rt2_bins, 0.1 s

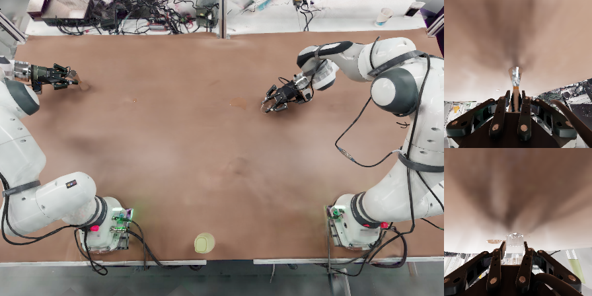R 496 -196 35, -29 77 -57, -94 -35 0, 44. L 642 755 77, 19 -80 -57, 98 19 5, 29. Camera -84 22 1047, 34 0 -94, -1 -100 0

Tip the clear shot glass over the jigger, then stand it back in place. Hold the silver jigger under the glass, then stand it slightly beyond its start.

0 128 128 128 128 128 128 242 128 128 128 128 128 128 255
